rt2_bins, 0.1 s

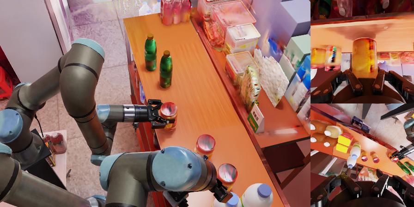R 381 -365 805, 49 2 -87, 0 100 2, 88. L 582 14 481, 85 -47 -22, 49 87 0, 72. Camera 79 -512 1539, 37 47 -80, 79 -62 0

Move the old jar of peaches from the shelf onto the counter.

0 128 128 128 128 128 128 0 128 128 127 128 128 127 161
